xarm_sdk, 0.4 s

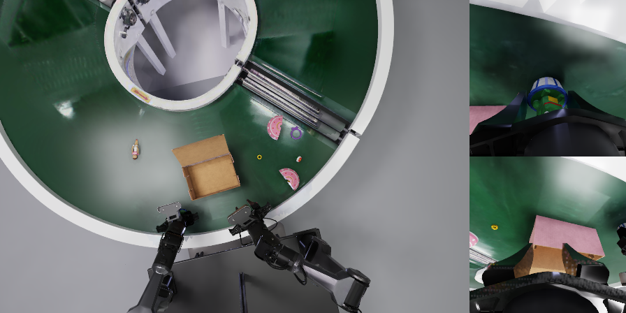R 238 -87 146, 46 17 -87, -34 94 0, 41. L 255 156 37, 31 3 -95, -4 100 2, 46. Camera 380 -85 1189, 4 -2 -100, -26 -97 1
right.set_servo_cartesian([238.5, -87.2, 145.7, -179.8, 29.4, -159.9])
right.set_gripper_position(415)
left.set_servo_cartesian([254.8, 155.6, 37.3, 179.0, 18.1, -178.0])
left.set_gripper_position(460)

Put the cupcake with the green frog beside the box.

right.set_servo_cartesian([238.5, -87.3, 145.8, -179.8, 29.5, -159.9])
right.set_gripper_position(427)
left.set_servo_cartesian([253.2, 158.1, 26.5, 176.9, 16.8, -179.7])
left.set_gripper_position(432)
